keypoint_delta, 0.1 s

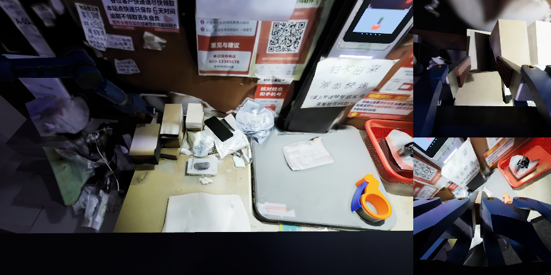R 507 221 230, 0 82 57, 78 36 -51, 0. L -243 605 573, 20 88 43, 98 -18 -8, 43. Base. Head 0 53. Camera 760, 0 80 60, 100 0 0

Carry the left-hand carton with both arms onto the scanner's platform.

R500500500500500500500500500 L497498498506499500497502500 B500500500 E500500
